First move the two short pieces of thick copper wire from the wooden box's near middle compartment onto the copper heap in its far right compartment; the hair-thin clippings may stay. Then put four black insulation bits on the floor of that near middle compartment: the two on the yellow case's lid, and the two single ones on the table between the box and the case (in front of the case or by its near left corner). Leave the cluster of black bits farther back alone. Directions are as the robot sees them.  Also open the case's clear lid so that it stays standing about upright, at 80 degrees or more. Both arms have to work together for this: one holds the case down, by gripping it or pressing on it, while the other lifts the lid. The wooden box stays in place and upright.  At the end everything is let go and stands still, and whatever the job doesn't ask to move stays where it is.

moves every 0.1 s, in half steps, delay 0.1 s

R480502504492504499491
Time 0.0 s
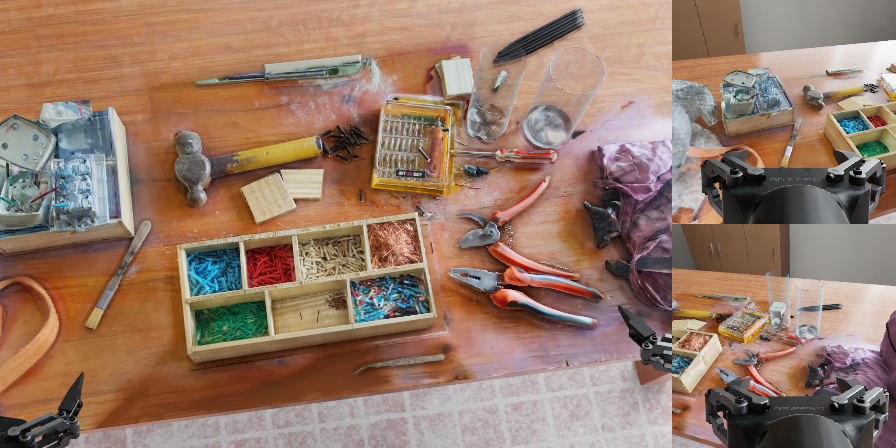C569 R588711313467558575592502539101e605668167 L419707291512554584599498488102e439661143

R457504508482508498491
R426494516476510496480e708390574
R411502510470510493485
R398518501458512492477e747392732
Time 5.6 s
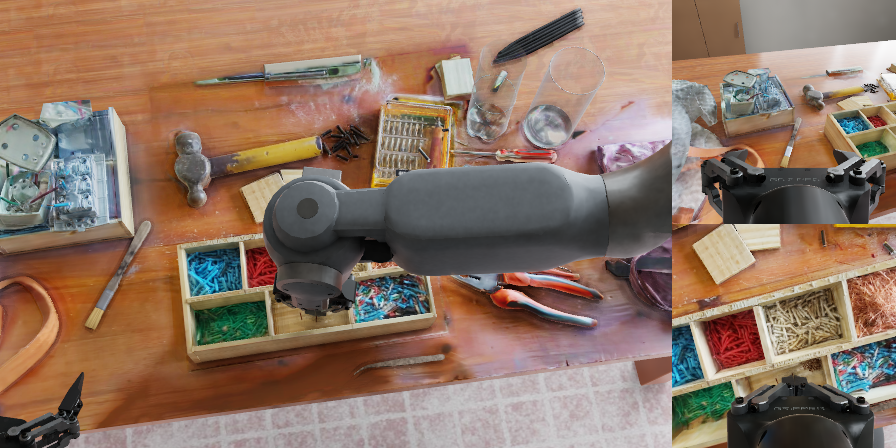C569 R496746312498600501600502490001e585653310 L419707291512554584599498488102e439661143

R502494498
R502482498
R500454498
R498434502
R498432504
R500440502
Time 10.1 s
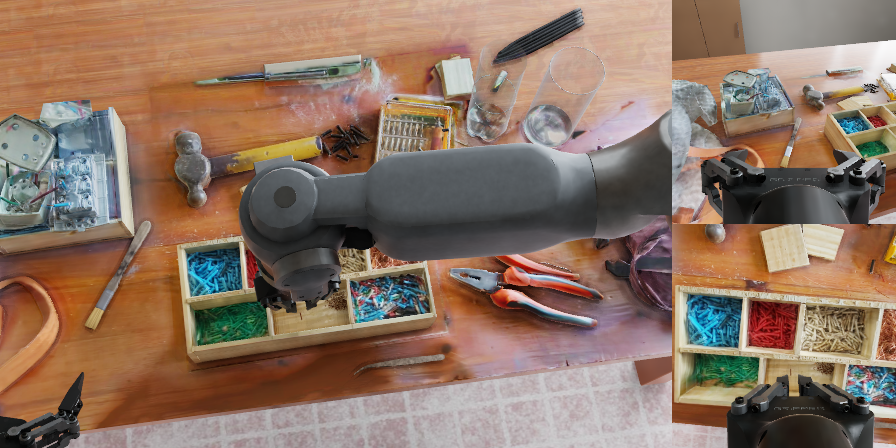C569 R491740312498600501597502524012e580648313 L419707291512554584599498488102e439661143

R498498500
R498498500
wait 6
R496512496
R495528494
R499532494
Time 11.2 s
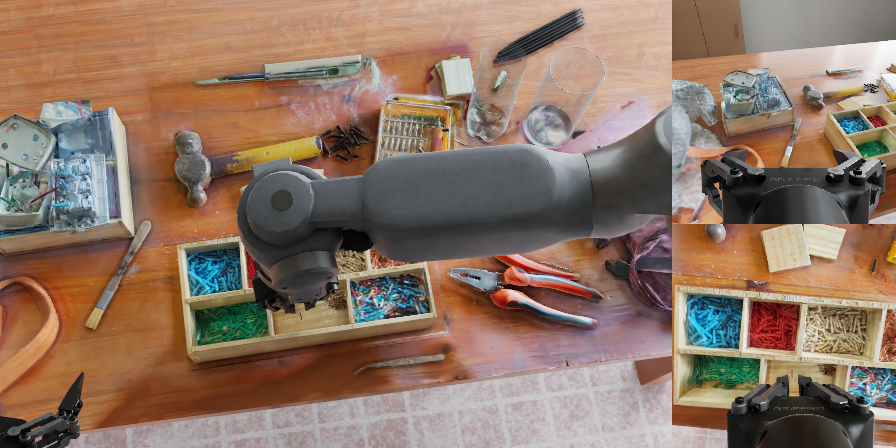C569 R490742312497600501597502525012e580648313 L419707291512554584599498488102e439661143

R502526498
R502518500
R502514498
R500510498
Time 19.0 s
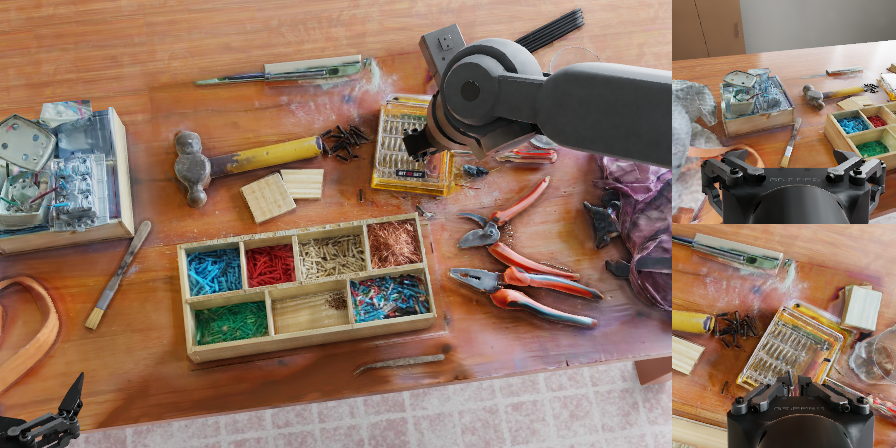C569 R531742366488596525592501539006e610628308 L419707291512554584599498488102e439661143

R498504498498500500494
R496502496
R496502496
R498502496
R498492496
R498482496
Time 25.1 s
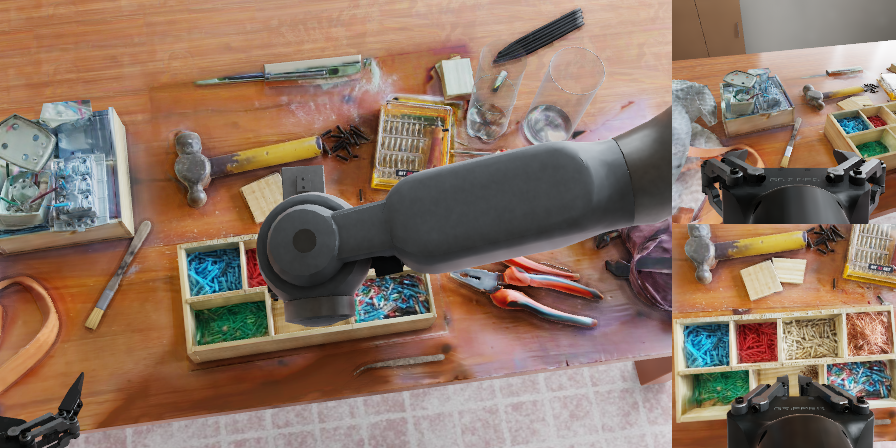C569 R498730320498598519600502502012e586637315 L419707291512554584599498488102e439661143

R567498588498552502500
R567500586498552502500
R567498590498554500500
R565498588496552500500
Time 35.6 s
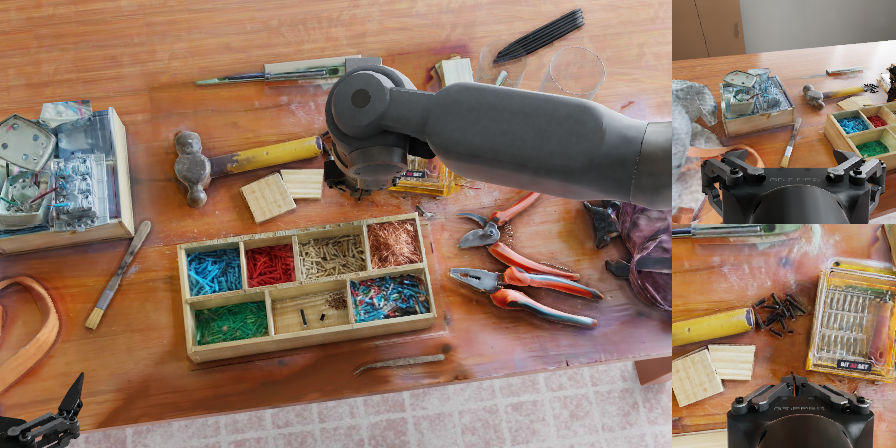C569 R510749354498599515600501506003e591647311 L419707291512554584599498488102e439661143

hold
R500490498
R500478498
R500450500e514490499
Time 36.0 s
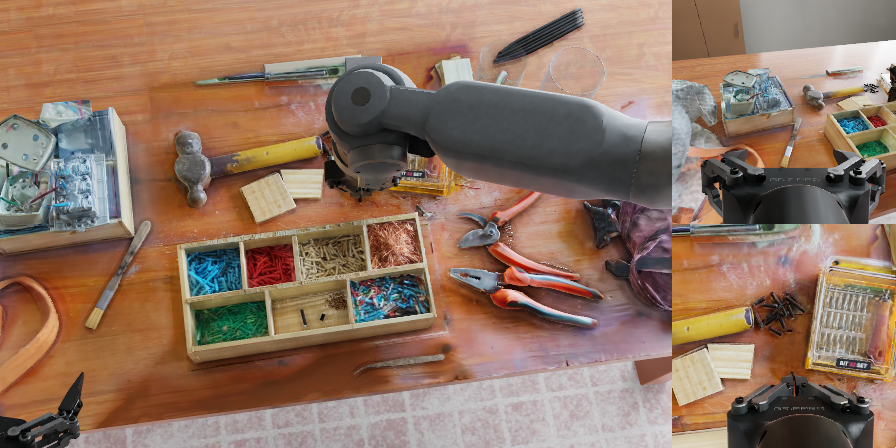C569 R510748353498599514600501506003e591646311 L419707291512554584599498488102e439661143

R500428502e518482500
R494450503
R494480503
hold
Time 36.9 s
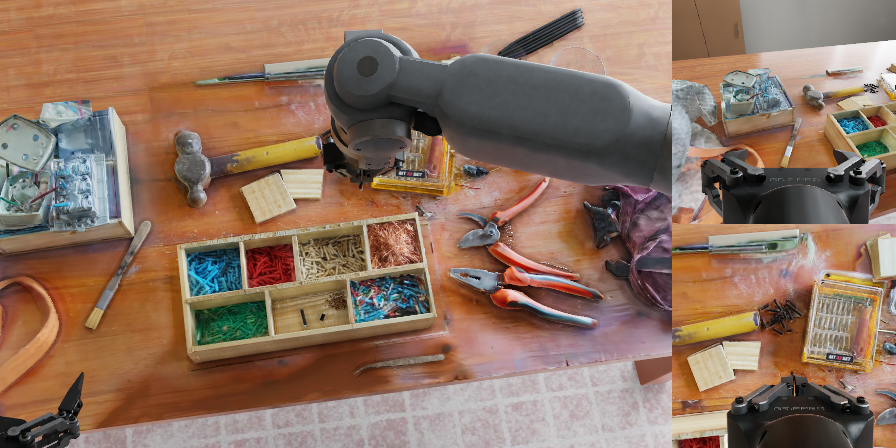C569 R509732350499599514600501505003e593642312 L419707291512554584599498488102e439661143

R458468426
R449486411
R444496401
R448500401
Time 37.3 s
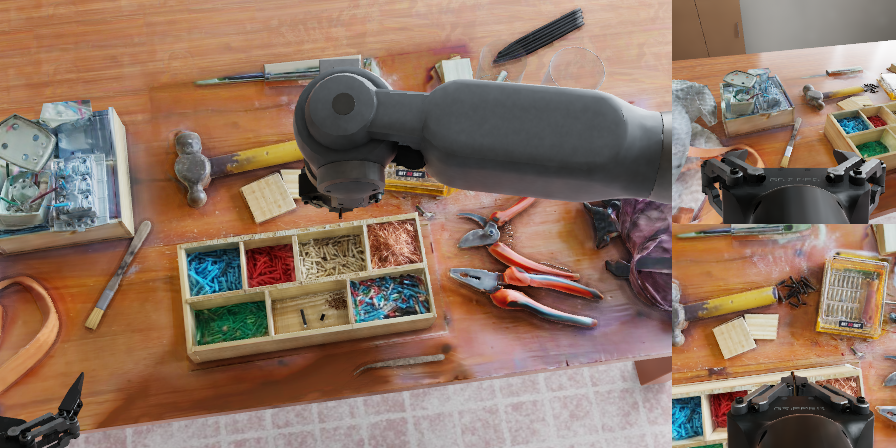C569 R501729335498599515600501505003e589642313 L419707291512554584599498488102e439661143

R450502401
R450502401
R455524412e451506506
R460546422e451512504
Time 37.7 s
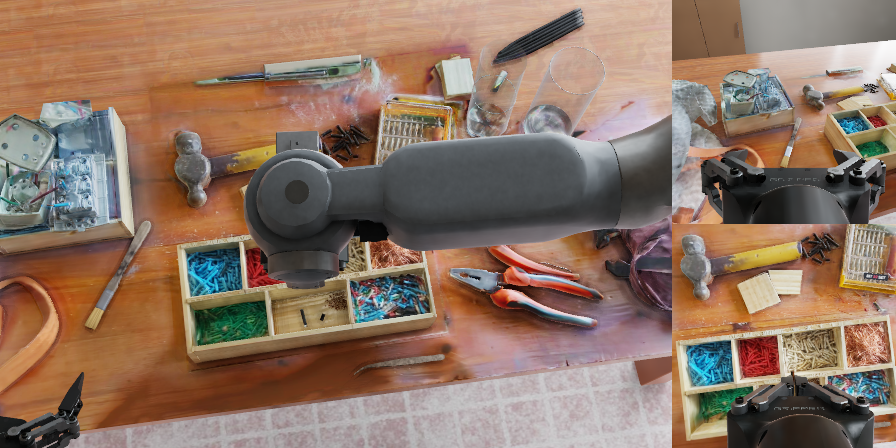C569 R490732315498599515600502505003e581646314 L419707291512554584599498488102e439661143

R481562458
R493568483
R504556502
R504540500
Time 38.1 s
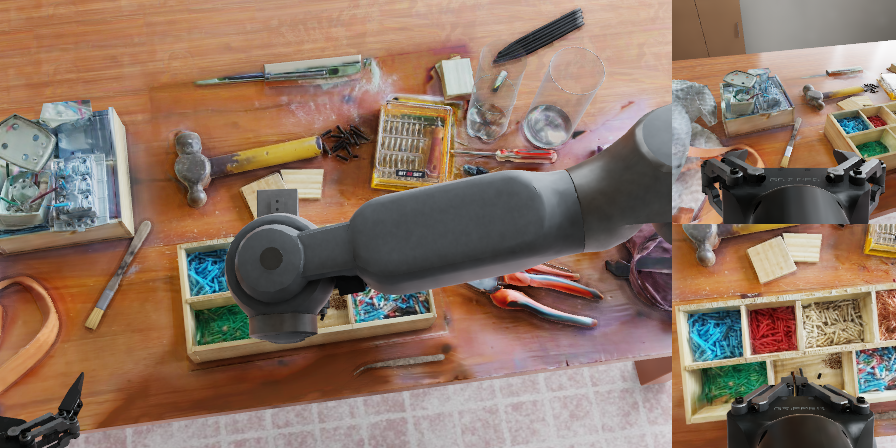C569 R489742311498599514600501506003e577649313 L419707291512554584599498488102e439661143

R500522502
R500514500
R500506502502500500514
R500502502502500500510
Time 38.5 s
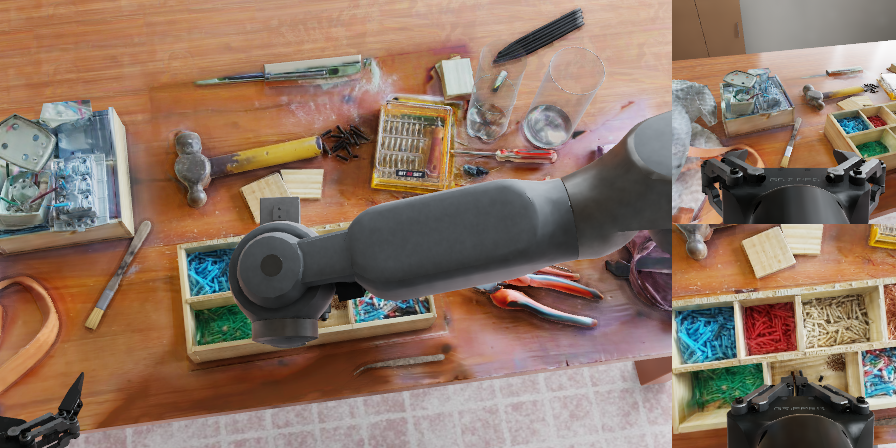C569 R489745312498599515600501506004e577651313 L419707291512554584599498488102e439661143

R500500500500500500507
hold
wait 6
R496480498
R496460498
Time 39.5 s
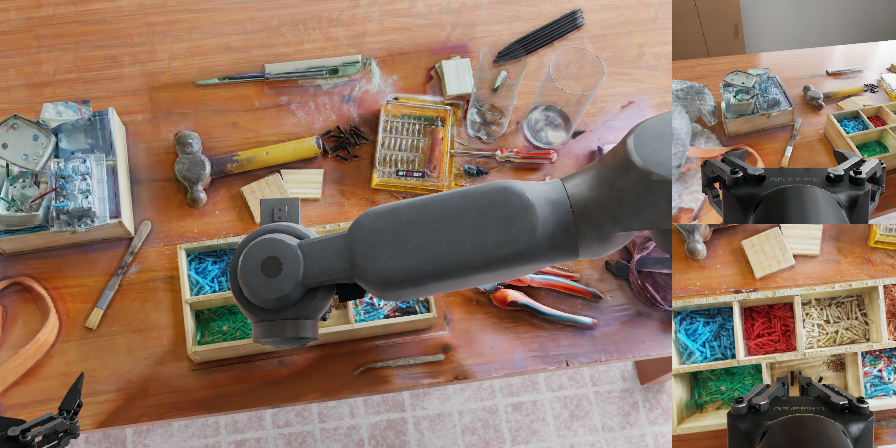C569 R489745311499599514600501506012e577649313 L419707291512554584599498488102e439661143

R497432506502492504500
R505416510503484506500
R539434537505478508500
R563460558505474508500
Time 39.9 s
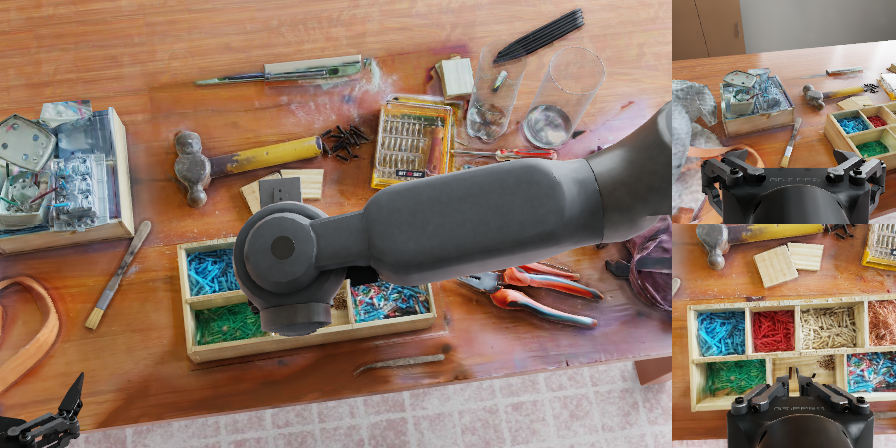C569 R491731314492599515598505517012e585643313 L419707291512554584599498488102e439661143

R586484572505476508500
R584494571505476508500
R590500570503478506500
R588500570505478506500
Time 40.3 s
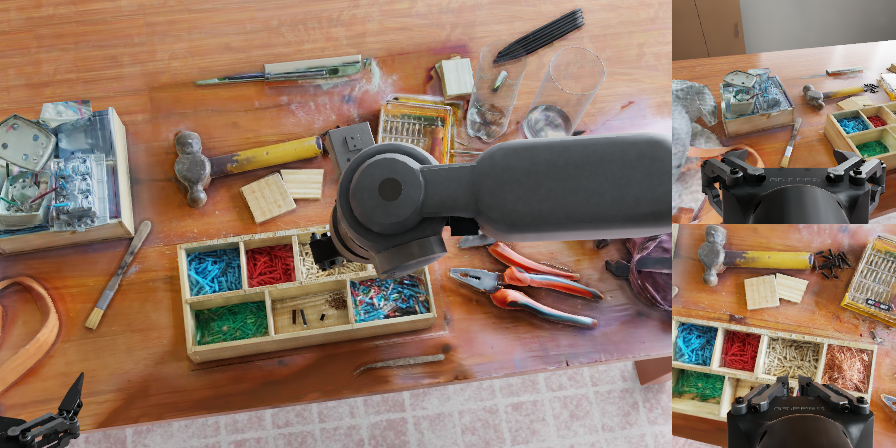C569 R506729328483597515593510536012e606637308 L419707291512554584599498488102e439661143

R590500572505478506500
R590502570503476506500
R588514572503478506500
R586526572503482506500e529406486
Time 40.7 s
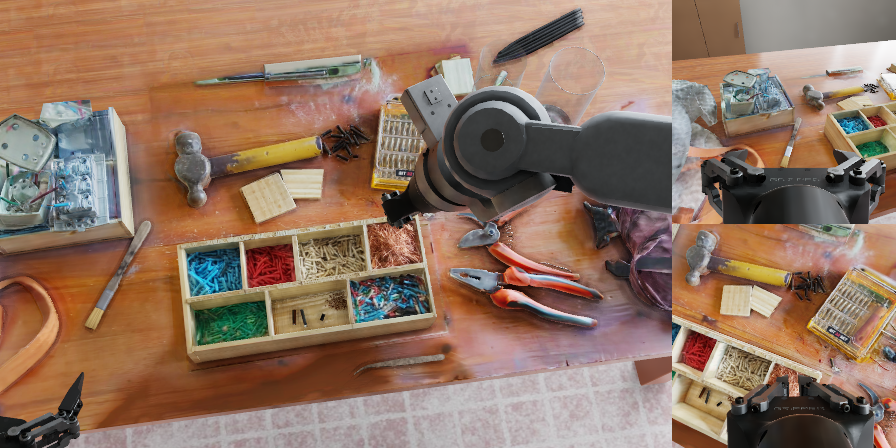C569 R523731342472595513581516556012e621630300 L419707291512554584599498488102e439661143

R566548550504492500500
R547564534
R515560507
R508546501e476490518
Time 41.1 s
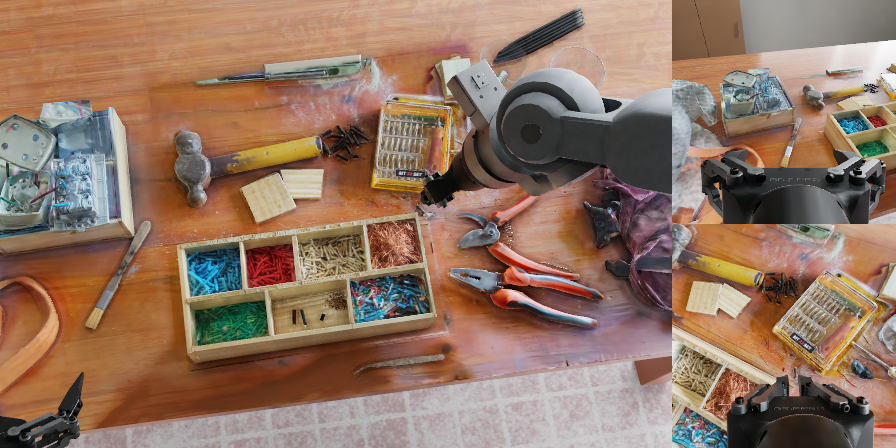C569 R530741347472595514581515557012e622624300 L419707291512554584599498488102e439661143

R502522502e481480514
R506506504
R502500504
hold
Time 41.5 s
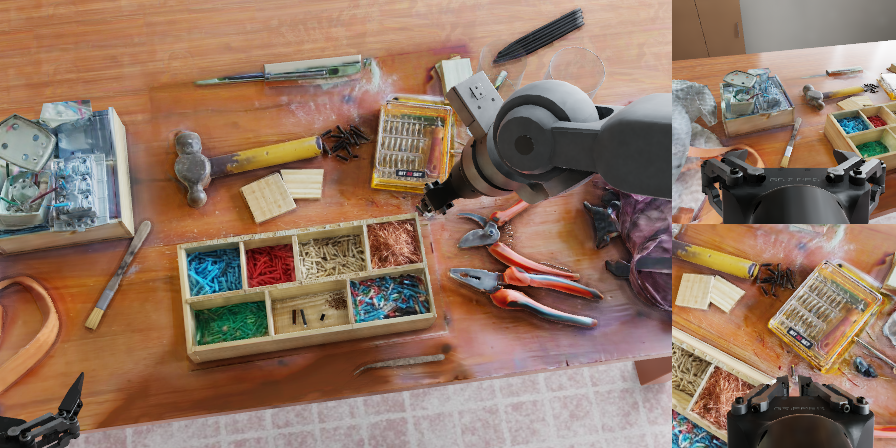C569 R531743348472595514581515557012e620623302 L419707291512554584599498488102e439661143

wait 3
R496512506500492500500
R491526509500486500500
R496532506498484498500e466486523
R498530502498484498500e464476523
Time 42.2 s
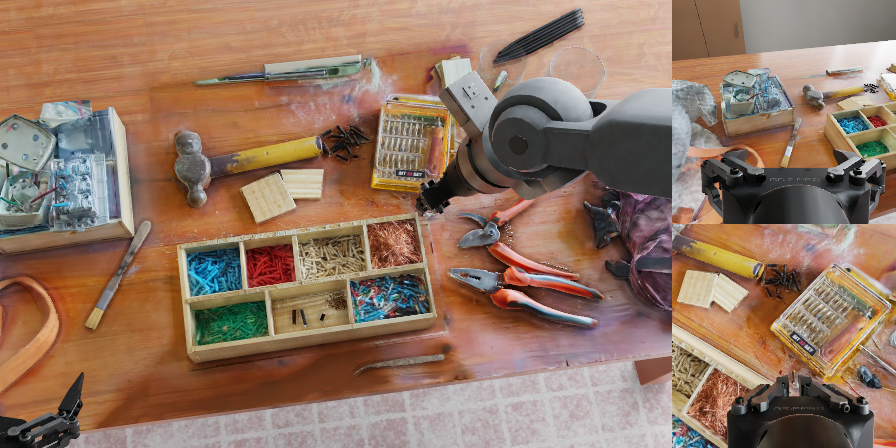C569 R528747348471595511574516565012e617623304 L419707291512554584599498488102e439661143

R501518508502490498500
R503512506
R500508500500500500488e483484509
R500504500500500500488e485482509
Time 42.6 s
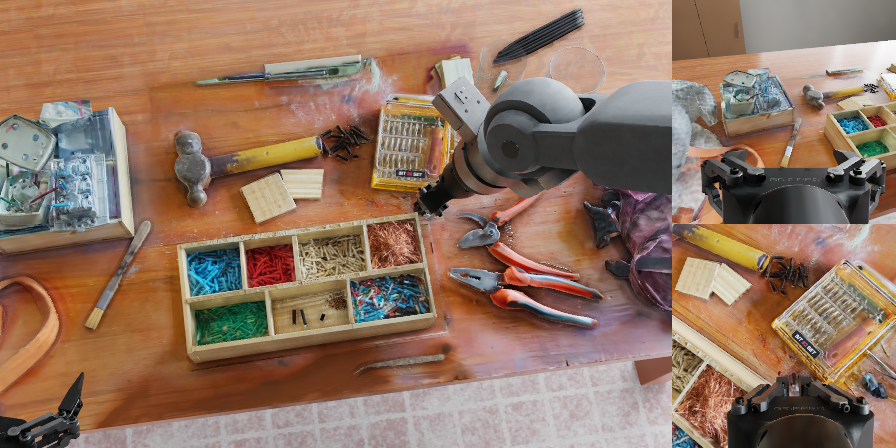C569 R528749349470595511573515567006e613621306 L419707291512554584599498488102e439661143

R504502498500498498494
hold
hold
hold
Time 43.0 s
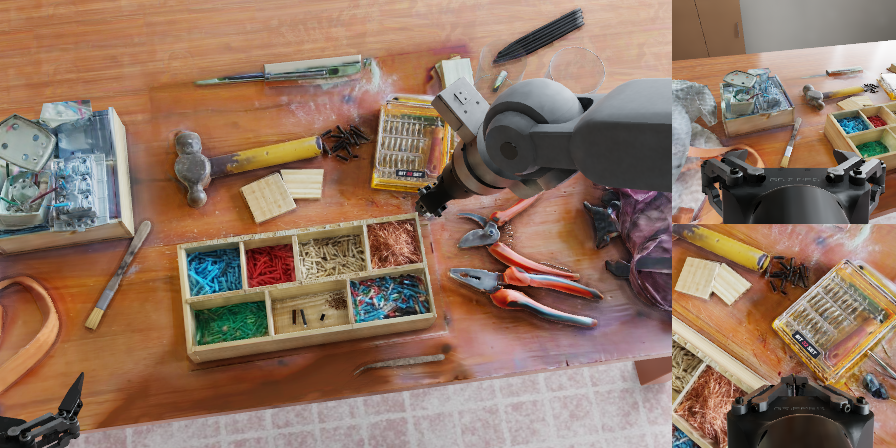C569 R528749349471595511573515567003e612618307 L419707291512554584599498488102e439661143

R502490500
R500478500
R500452500
R498432500e499432494
R496450504e492444499
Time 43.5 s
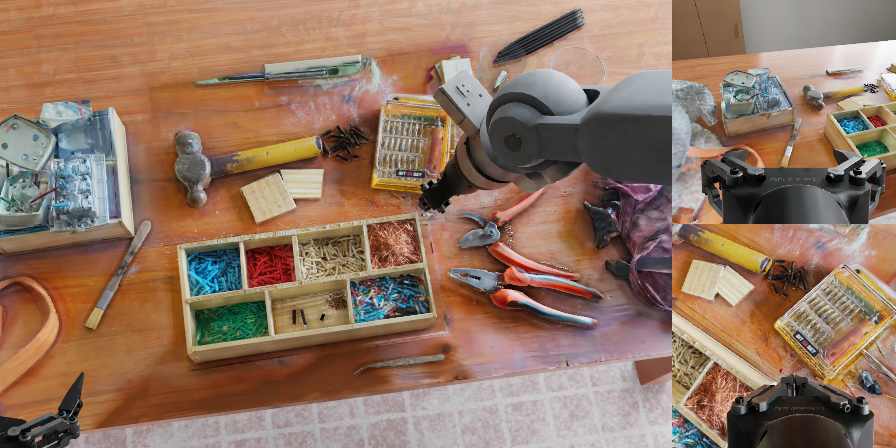C569 R529741349471595510573515567003e613615306 L419707291512554584599498488102e439661143

R500482502
R503502494
hold
hold
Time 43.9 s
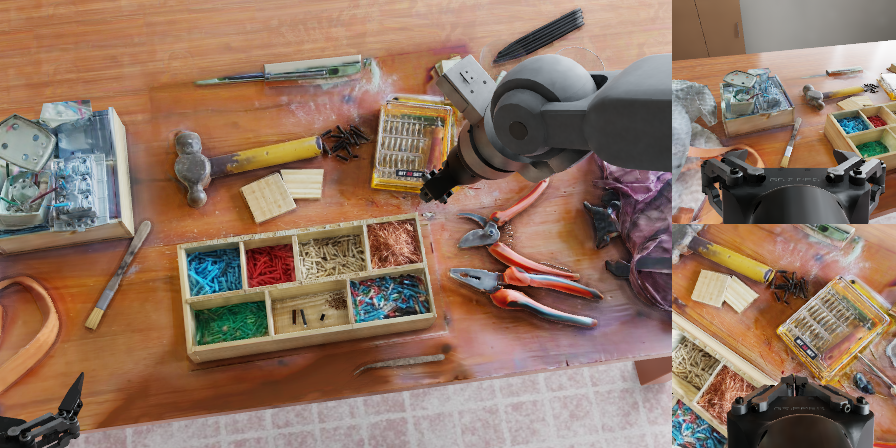C569 R529739349471595511572514567003e612608306 L419707291512554584599498488102e439661143

hold
R496480496
R495458494
R474448478500510498497e482448500
R453448458501518494497e461442507
R436472432501518490497
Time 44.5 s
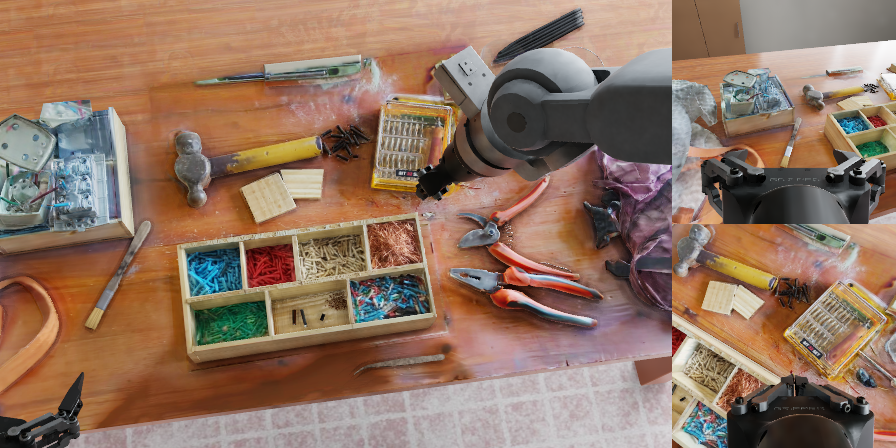C569 R524730345474596513579513560003e609603307 L419707291512554584599498488102e439661143

R425490419501520492497
R419498411499520492497
R419500411499520492497
R419502413499520492497e433556532
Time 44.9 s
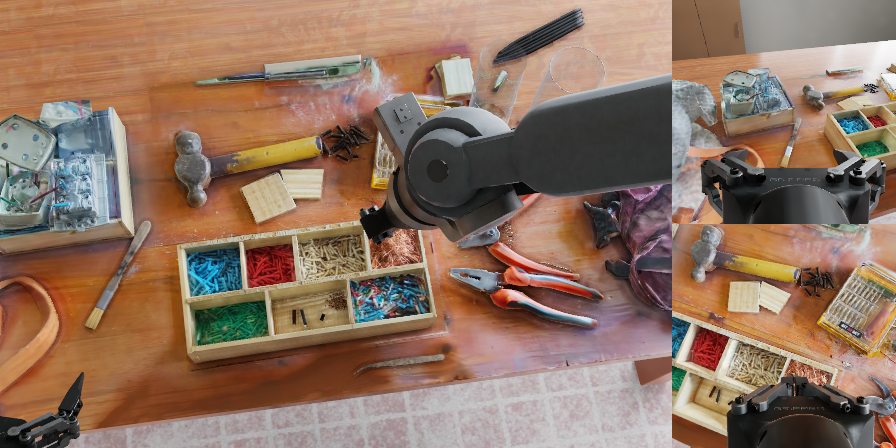C569 R510729330483597518589507545003e595603312 L419707291512554584599498488102e439661143

R419502413499520492497e435580531
R419522415496522496497
R424538423499522494497
R460558456498512496497e453606510
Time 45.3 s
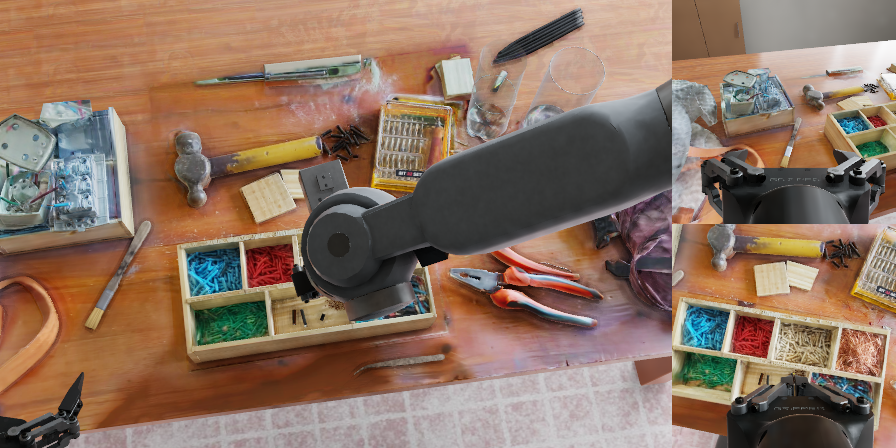C569 R497733314493598520596501528003e582616317 L419707291512554584599498488102e439661143

R481568484e502618498
R503562494
R500542498
R500524504e515556491
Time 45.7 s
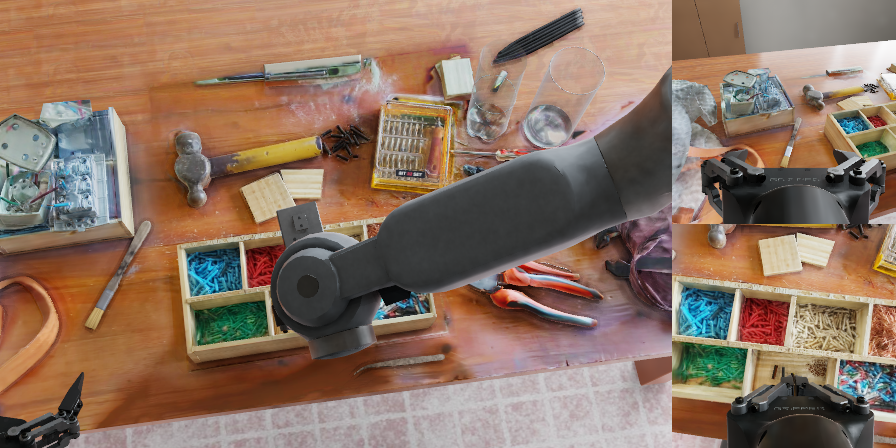C569 R494744312492598519596502528003e579631317 L419707291512554584599498488102e439661143

R500514500e519560490
R498508496498504500514
R498502502500502500509
R498500504500500500507
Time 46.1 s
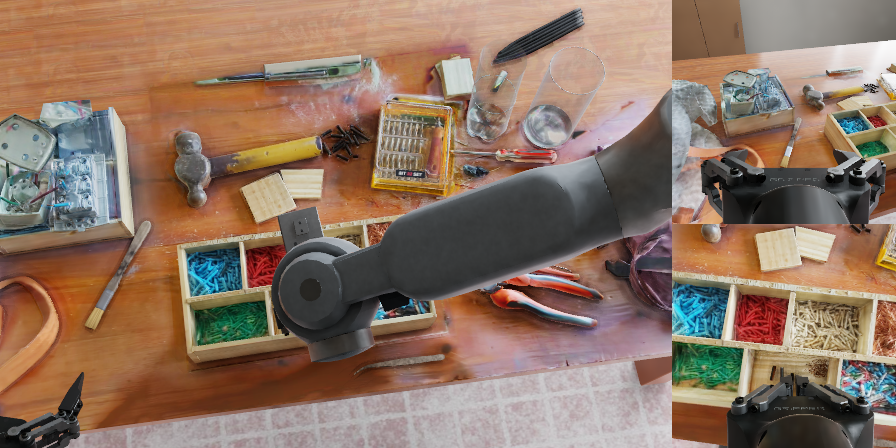C569 R495746312493598519596501527011e581637316 L419707291512554584599498488102e439661143

hold
hold
hold
hold
hold
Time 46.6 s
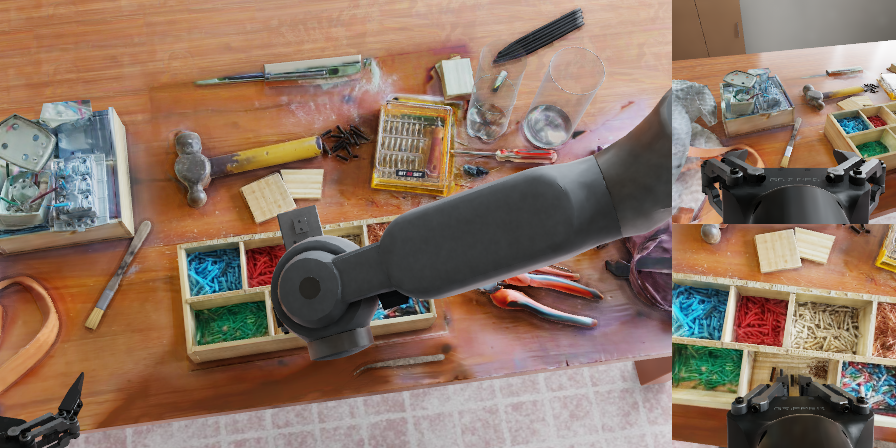C569 R495745312493598519596501528012e581637316 L419707291512554584599498488102e438662143

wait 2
R498480498 L517502517500508500491
R498460498 L531504535502516498491
R505434510506510501500e518490500 L553508557502526496476
R516422521512518501500e522488498 L564514570502532496480e384514566
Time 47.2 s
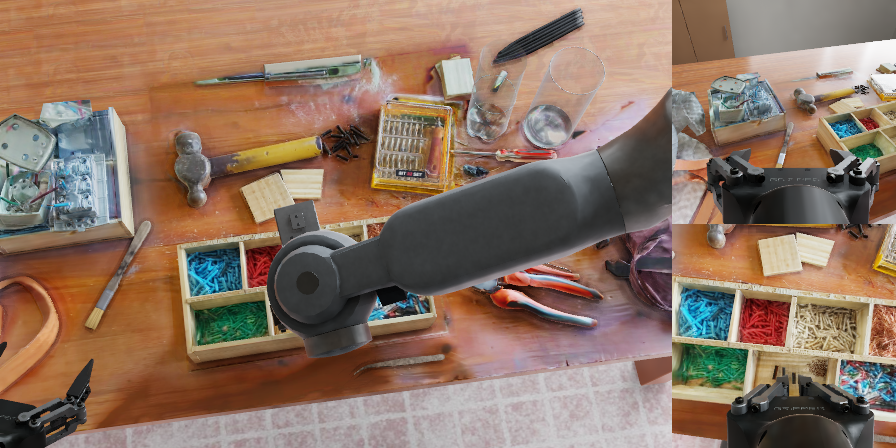C569 R496736314495598522597500523012e583634316 L427708301524552582596497474083e425665152

R532442545516524503523 L573514581504536496467e368510587
R550464571518526502523 L575518581502538496477
R567486584518528500540 L575518583502538496467
R569496584516526499537 L573518583504538496477
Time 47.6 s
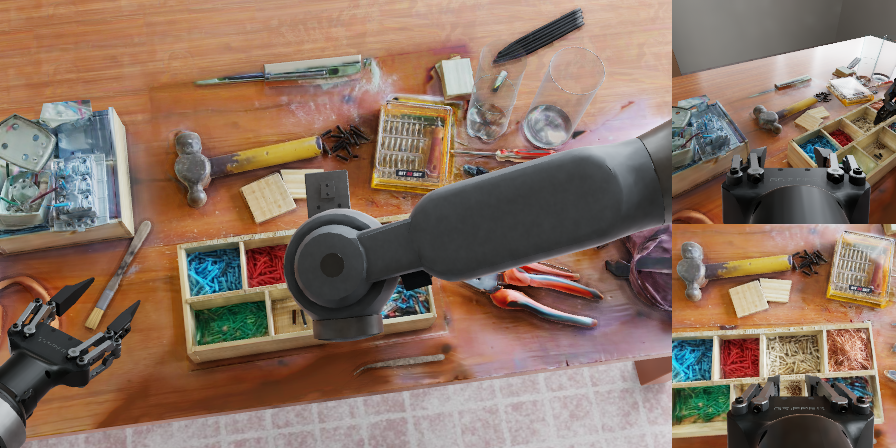C569 R504730326498594533600500506040e589632315 L442709317544549575587496451050e406668170

R571502584516528497540 L573520583502538496467e412502641
R569500590518530498540 L573520583502538496477e427500650
R565520582516528499533e518488496 L569520582502538498470
R566538578516528499520e510496497 L571522584502538498480
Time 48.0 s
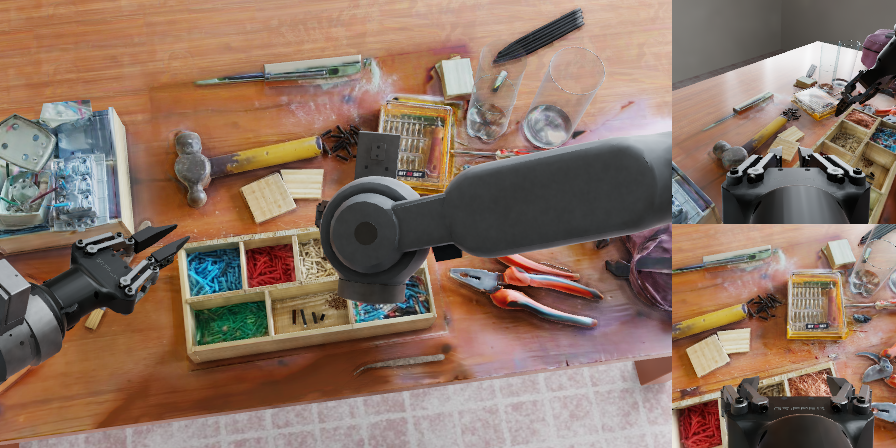C569 R516731342505590543599501487094e595631314 L459712334566545560569495428009e393672200

R555550561510518497508 L571524584502538498491
R539558541504508498500 L575528581502536496500
R528550524 L578536575502536496500
R523540516 L580542571502536496500
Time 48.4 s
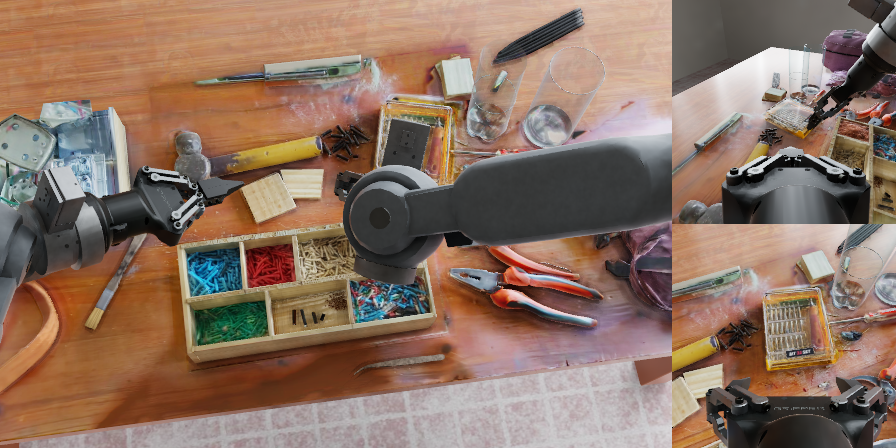C569 R524742352509588547598501479101e596633313 L480716352583541538542498409000e401680234

R513520509 L581548563500536498500
R510508503e494488503 L581554557500536498500
R504500502e494484505 L582560549500528498500
R504496504 L583568543498518500500
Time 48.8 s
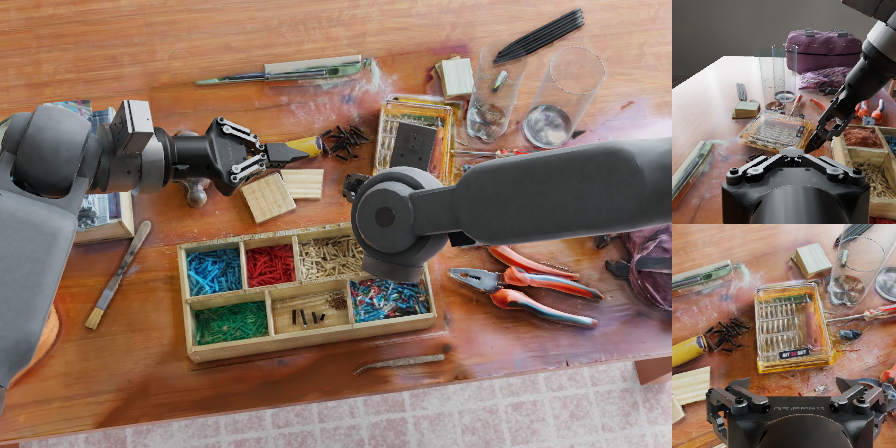C569 R525744353509588547598501479101e596634313 L497723363590538519521500402000e414682256

L574564530498508502500
L566556526
L545542518
L533530511
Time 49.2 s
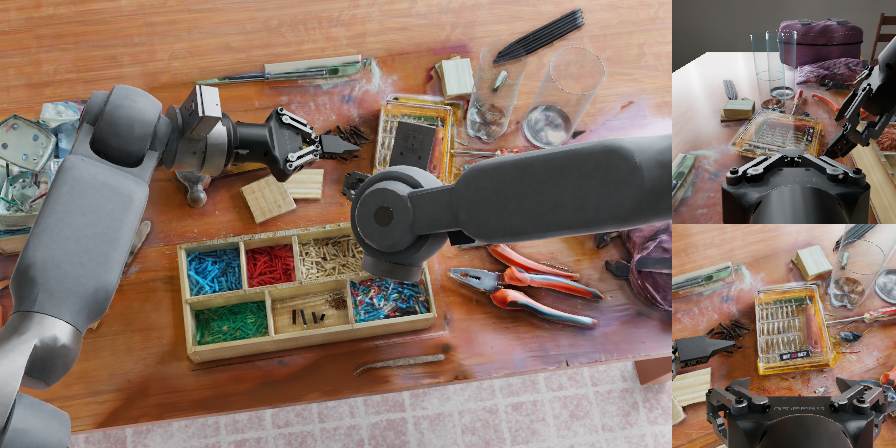C569 R525743353509588547598501479101e596633313 L512734368591539516517499401000e426683267

L511516507
L504508500
hold
hold
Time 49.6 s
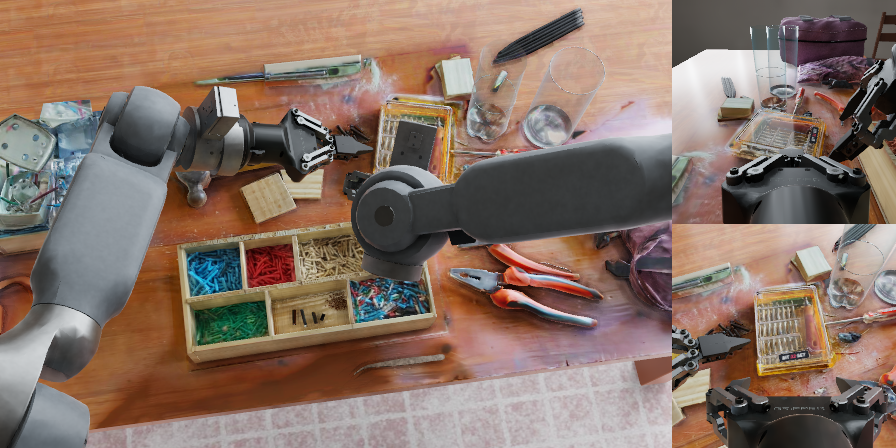C569 R525744353509588547598501479101e596634313 L513736369591539516518499402000e429683269

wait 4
R503520506 L500506500
R505534512500498500500 L500508500
R507532509 L502506498
R503524508 L502506498
R501522510 L504510498
